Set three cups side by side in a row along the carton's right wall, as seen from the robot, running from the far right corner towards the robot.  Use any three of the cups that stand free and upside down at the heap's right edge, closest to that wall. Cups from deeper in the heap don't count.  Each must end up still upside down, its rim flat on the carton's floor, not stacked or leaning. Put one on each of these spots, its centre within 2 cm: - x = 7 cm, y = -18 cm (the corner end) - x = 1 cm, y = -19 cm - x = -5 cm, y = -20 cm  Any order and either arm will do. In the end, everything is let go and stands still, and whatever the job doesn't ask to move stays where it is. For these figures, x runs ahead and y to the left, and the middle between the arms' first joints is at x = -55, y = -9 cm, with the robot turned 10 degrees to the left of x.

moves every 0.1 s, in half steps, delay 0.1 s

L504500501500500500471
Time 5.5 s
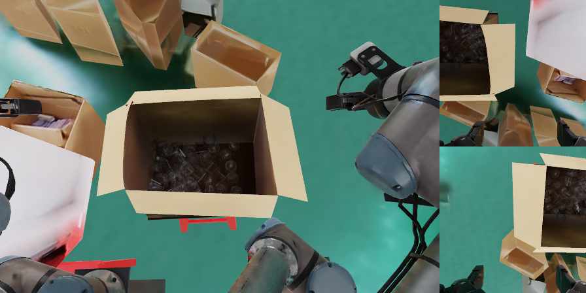C566 R576638334498589546400500495087 L398635329497587549400499495088

L508502501500500500471
L527506509500500500471
L546510514498498498490
L585522525496498497480
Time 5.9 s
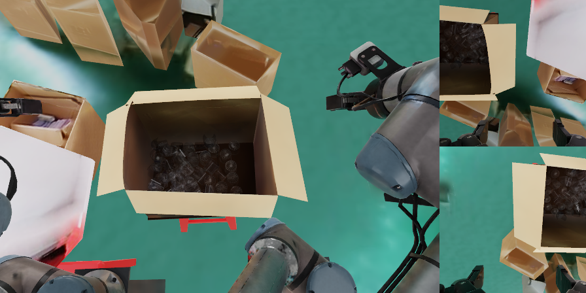C566 R576638334498589546400500495087 L399636330497587549400499495072

L616532535493498495495
L648548545489498494500
L674562550485500493500
L688578550479500492500
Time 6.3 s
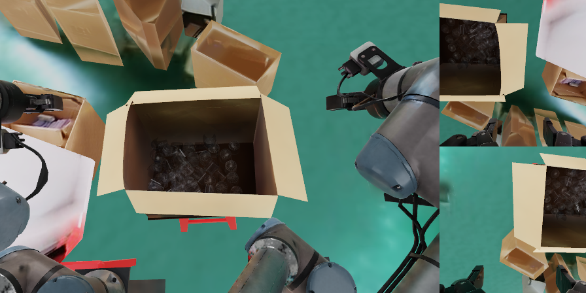C566 R576638334498589546400500495087 L412639333499588547400501494059

L694590549473502491500
L695602545469506490500
L695612543465508490500
L688624538459510491500
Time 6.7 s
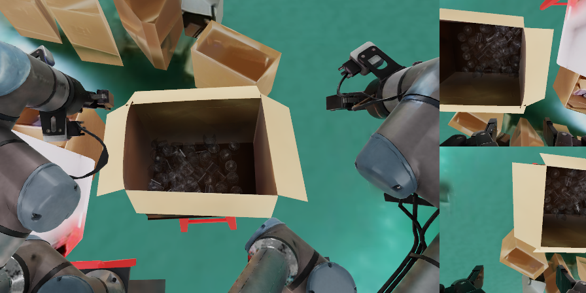C566 R576638334498589546400500495087 L434649340502593537400504495059

L683636535455512490500
L674648529451514489500
L666656526449514489500
L657666522445514488500
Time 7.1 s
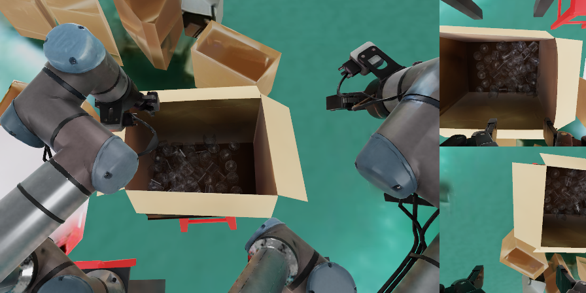C566 R576638334498589546400500495087 L459668344508598517400508499059

L649674519443516488500
L640682513441516487500
L630688511441516487500
L621696507441516487500
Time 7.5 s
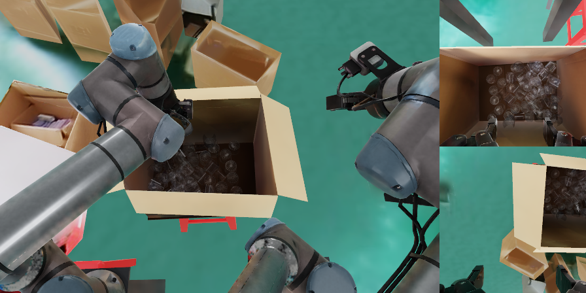C566 R576638334498589546400500495087 L475686346512599496401513503059

L613700506441516487500
L605704503443516488500
L598708499445516488500
L592710496449514489500
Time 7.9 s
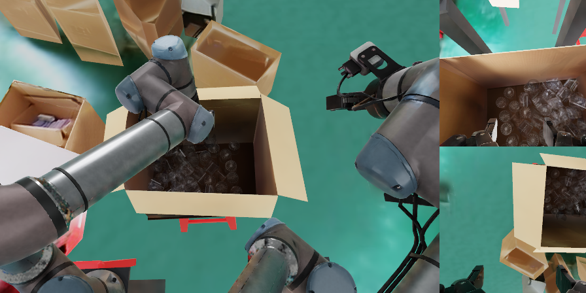C566 R576638334498589546400500495087 L488709347516594471402519506059

L587712493453514491500
L581714488460514495500
L578716486466516496500
L577718481476516500500
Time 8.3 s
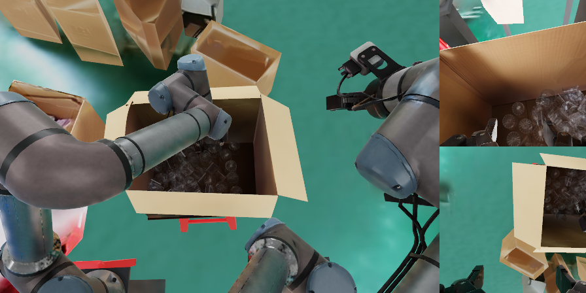C566 R576638334498589546400500495087 L499735346517586452403523508059

L573718479481516503500
L572718474491516506500
L570718470498516510500
L569714468506518513500
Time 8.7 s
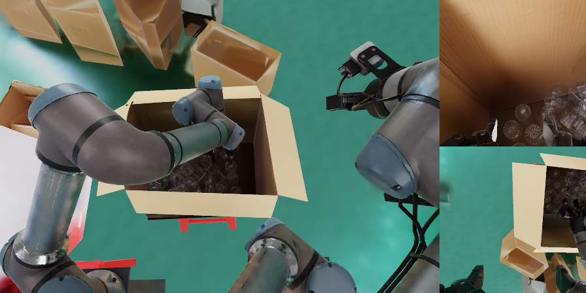C566 R576638334498589546400500495087 L508760344513582444404524512059

L567710467512520514500
L561694466516520515500
L557680468518520515500
L548652472518518513500
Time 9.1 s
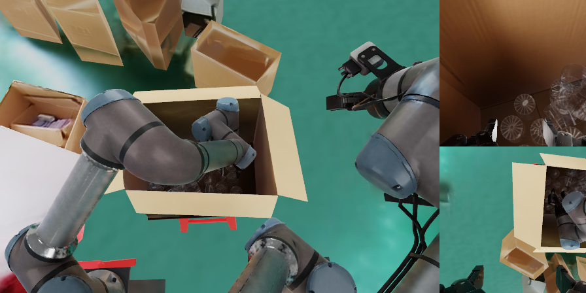C566 R576638334498589546400500495087 L516785340504584446404518520059

L541630475516516513500
L532600481512512510500
L525576486511510508500
L518552491507506505500
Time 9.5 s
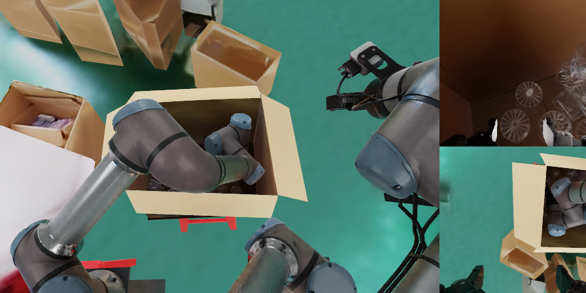C566 R576638334498589546400500495087 L521801337496588452405511528059

L511534494506504503500
L507520495
L505510497
L502506498
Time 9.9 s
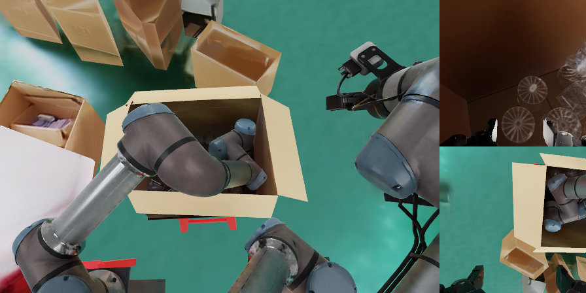C566 R576638334498589546400500495087 L523806336493589454405509530059

L500504500
hold
hold
hold
hold
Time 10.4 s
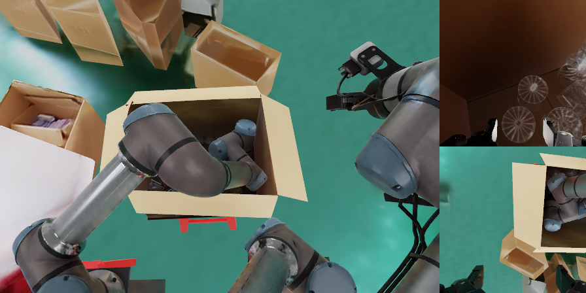C566 R576638334498589546400500495087 L523807336493589455405508530059

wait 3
L503506496500502502500
L503516494497504504500
L502534490497506504500
L502548488497506504500
L502560488
L502566490
